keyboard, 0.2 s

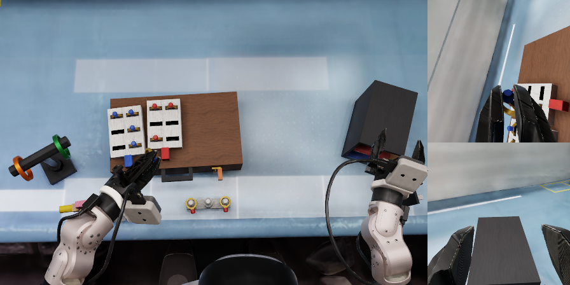R 346 724 205, 36 9 93, 93 -1 -36, 60. L -110 724 168, 57 29 77, 27 82 -51, 10. Camera 940, 0 96 27, 100 0 0

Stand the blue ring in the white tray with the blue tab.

L> a11 r5 w4 q6 l5 x6
